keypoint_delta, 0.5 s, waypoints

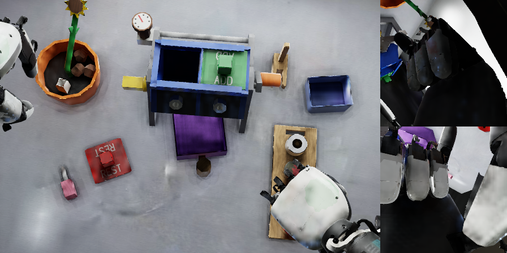R 182 815 88, -20 97 -16, 62 0 -79, 44, tips 43 108 69, 46 39 76, 27 74 5, 40 74 -9, 51 73 -27. L -231 699 254, 70 71 -6, 9 0 100, 36, tips 35 -104 70, 35 -42 72, 12 -75 5, 24 -76 -10, 38 -78 -26. Camera 890, 0 96 27, 100 0 0

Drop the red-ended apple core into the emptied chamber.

R485534489496499504503499494t500499500i500500500 L501500500500500506499500493t500501500i500500500
